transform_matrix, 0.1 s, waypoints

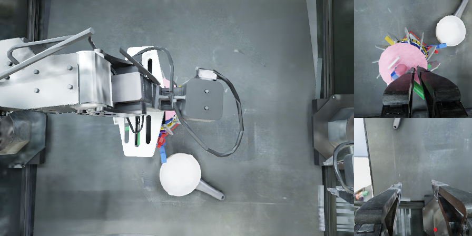R -87 -292 242, -18 39 -90, 98 -2 -20, 42. L 35 40 288, -2 -23 -97, -100 2 2, 0. Camera -4 6 721, 6 0 -100, 0 -100 0
right matrix: 0.102 0.978 -0.179 -0.087 0.920 -0.024 0.391 -0.292 0.378 -0.205 -0.903 0.242; gripper: 0.042
left matrix: -0.010 -1.000 -0.023 0.035 -0.973 0.015 -0.229 0.040 0.229 0.020 -0.973 0.288; gripper: 0.000

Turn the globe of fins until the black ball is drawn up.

right matrix: 0.100 0.978 -0.181 -0.087 0.920 -0.022 0.391 -0.292 0.378 -0.206 -0.902 0.242
left matrix: 0.029 -0.999 0.013 0.055 -0.978 -0.031 -0.208 0.017 0.208 -0.006 -0.978 0.283
